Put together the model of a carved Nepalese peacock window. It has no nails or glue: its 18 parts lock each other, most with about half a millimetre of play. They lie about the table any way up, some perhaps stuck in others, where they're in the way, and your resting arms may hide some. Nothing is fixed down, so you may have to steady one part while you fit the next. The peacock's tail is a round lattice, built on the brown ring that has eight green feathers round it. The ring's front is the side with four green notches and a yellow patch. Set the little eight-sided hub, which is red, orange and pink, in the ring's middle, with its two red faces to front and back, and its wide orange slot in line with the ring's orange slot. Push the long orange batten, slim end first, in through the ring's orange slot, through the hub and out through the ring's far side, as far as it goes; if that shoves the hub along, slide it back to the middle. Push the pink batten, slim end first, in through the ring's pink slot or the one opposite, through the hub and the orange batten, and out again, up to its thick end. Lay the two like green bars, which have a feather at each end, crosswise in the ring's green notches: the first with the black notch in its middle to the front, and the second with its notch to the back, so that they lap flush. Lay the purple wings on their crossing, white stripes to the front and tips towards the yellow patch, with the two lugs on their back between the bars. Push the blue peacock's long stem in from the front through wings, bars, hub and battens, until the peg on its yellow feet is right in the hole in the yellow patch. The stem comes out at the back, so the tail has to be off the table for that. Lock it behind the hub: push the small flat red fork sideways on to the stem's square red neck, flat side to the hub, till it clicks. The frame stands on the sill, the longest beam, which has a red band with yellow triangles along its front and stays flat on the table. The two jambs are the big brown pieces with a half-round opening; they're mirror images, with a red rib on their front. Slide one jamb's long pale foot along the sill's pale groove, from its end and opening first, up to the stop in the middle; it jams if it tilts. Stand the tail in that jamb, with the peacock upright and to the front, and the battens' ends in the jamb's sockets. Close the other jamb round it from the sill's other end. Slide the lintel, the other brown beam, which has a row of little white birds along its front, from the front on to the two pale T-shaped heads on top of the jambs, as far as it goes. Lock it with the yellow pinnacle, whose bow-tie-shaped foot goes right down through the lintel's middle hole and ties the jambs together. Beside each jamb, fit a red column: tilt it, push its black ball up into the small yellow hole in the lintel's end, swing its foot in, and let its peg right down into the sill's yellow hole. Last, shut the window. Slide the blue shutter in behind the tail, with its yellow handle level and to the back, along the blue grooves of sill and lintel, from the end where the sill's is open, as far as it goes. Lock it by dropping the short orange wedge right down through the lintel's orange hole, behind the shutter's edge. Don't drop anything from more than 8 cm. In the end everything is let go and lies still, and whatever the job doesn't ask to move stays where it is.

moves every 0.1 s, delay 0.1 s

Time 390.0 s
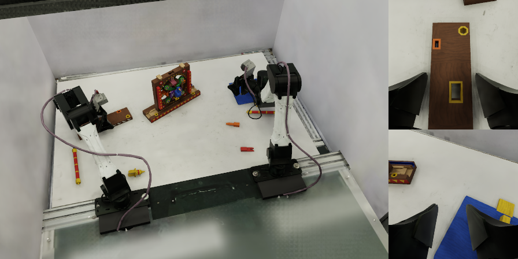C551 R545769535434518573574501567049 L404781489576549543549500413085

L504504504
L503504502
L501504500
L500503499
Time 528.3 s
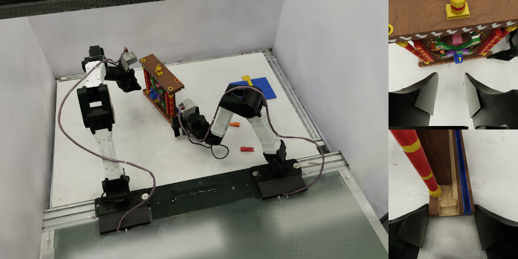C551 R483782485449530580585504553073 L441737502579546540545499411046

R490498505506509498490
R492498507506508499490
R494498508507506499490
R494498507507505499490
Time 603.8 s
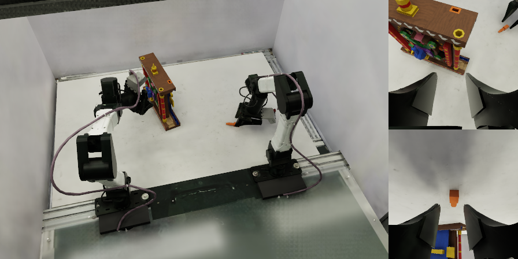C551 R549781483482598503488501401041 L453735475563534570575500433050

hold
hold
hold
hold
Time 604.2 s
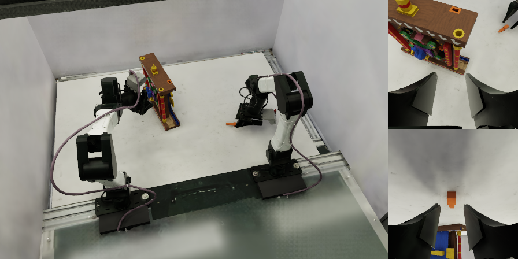C551 R549781482482598502488499401041 L453735475563534570575500433050

R499503501
R499506501
R499509501
R499507503
R498507506
R497506508504500501500
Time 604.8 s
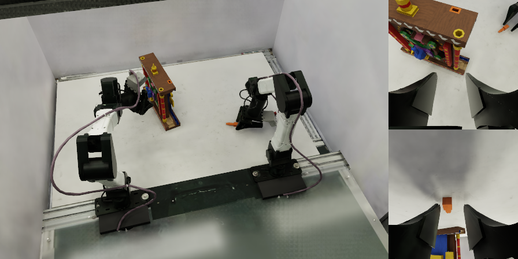C551 R550783480483599499487497401041 L453735475563534570575500433050

R496506508504500501500
R497504508504500500500
R496501508504500501500
R497500508504500501500
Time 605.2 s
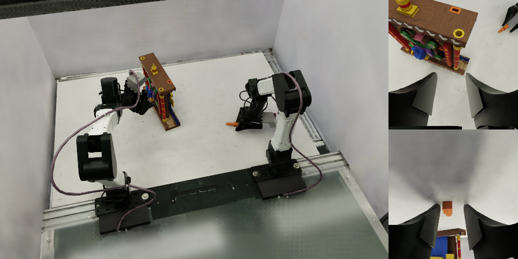C551 R550785481483599499487497401041 L453735475563534570575500433050

R496500507503499501500
R496499506503499501500
R497499506
R497499505
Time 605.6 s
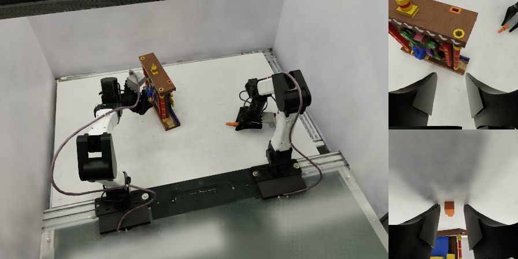C551 R549785481483599501487498401041 L453735475563534570575500433050

R498499503
R498499501
hold
R499499500500500500460
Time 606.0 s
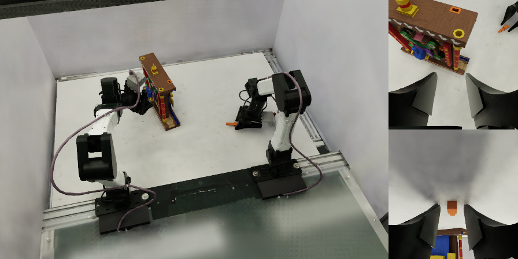C551 R549785482482598502487500401041 L453735475563534570575500433050

R500499500500500500460
R499499500500500500471
R499499500500500500485
R500499500500500500485
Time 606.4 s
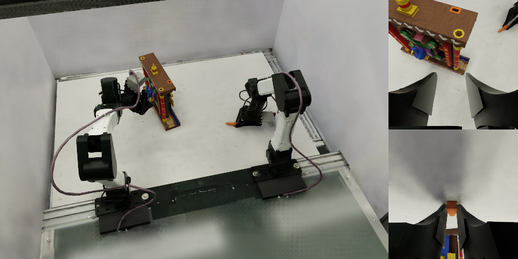C551 R549785482482598502487500401015 L453735475563534570575500433050

R500499500500500500485
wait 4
R500489500
R500478500
R490460507504490504490
R478443516509481509490
R463435522516467514490
R453435521518457517490
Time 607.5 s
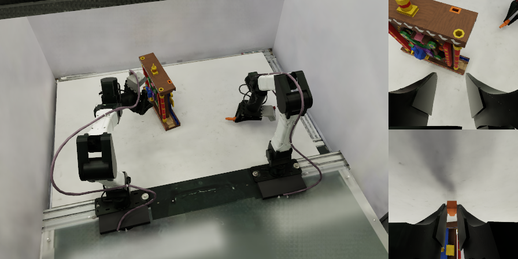C551 R547776486480598505494504400015 L453735475563534570575500433050

R449439514520451518490
R448442513522448519490
R449449509523447518490
R450453507525447518490
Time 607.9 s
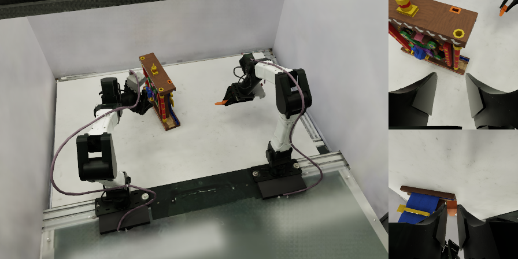C551 R533758494462592513532526409015 L453735475563534570575500433050

R452453506528447518490
R453452506530448519490
R455452505533449519490
R456453505535449520490
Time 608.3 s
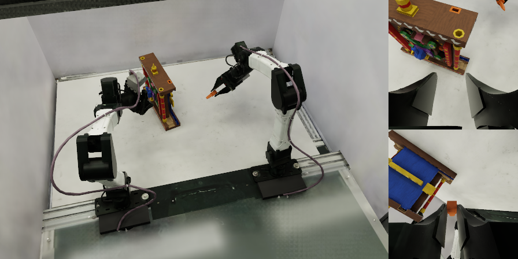C551 R519746497444582511563551441015 L453735475563534570575500433050

R458455502536450520490
R459455502538451521490
R460457501539453522490
R461458499540453523490
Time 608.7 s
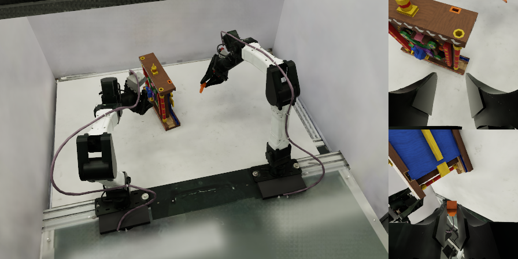C551 R508734499428569507568572491015 L453735475563534570575500433050

R461459499542455524490
R462459499543456525490
R463460497544457526490
R462458498546458528490
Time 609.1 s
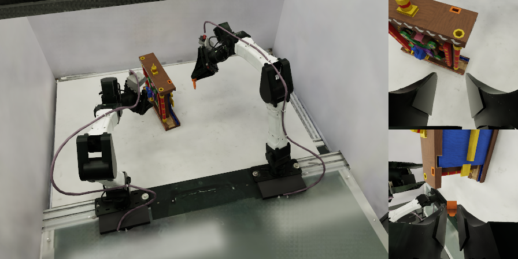C551 R497725499416555497549577540015 L453735475563534570575500433050

R463460496547459529490
R463461495547460531490
R464462493548461532490
R464463493548462534490
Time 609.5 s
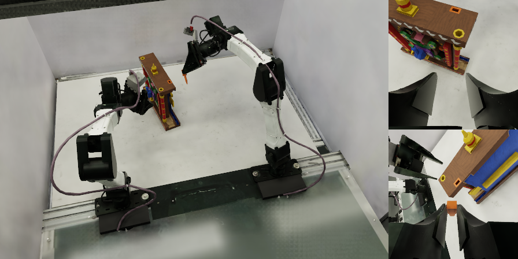C551 R485716498410538481507557582015 L453735475563534570575500433050

R467468492546465534490
R469471491543467534490
R476485492535473529490
R481494494529478525490
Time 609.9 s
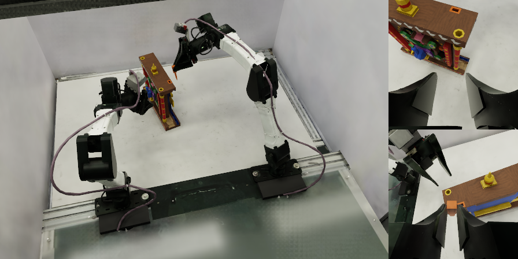C551 R477711496409527468475526593015 L453735475563534570575500433050

R488502496520484519490
R493508497513489514490
R495508498508492510490
R497504498505494508490
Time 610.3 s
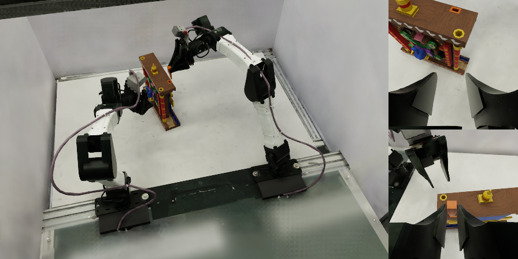C551 R474713495410522461462507592015 L453735475563534570575500433050

R497493498506495508490
R497492497505495508490
R498493496504495507490
R499493496503495507490
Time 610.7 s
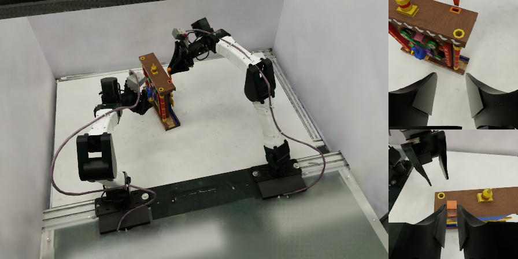C551 R474715496410521461461504592015 L453735475563534570575500433050

R499492496503496506490
R500493496502497504490
R500494497501498502490
R501494498
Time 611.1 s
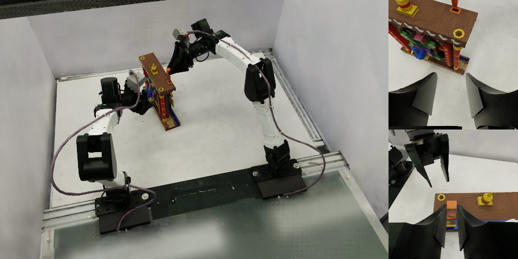C551 R473715495411518458458501591015 L453735475563534570575500433050

R501495499
R501496499
R501496500
R500496500
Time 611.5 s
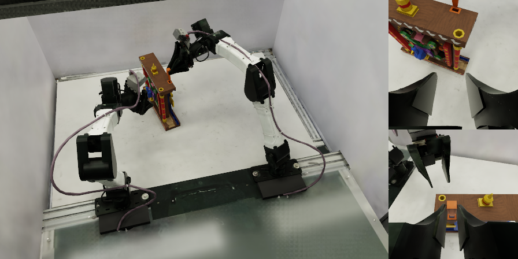C551 R473714495411517457457500590015 L453735475563534570575500433050

R500497500
hold
R500502501
R500502501
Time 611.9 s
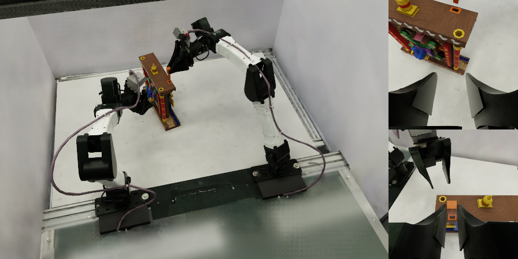C551 R473713495411517457457500590015 L453735475563534570575500433050

R500502501
R499502501
R499502501
R499502501
R499502502
R499502502
R499505502
R499507501
R499510501
R499512501
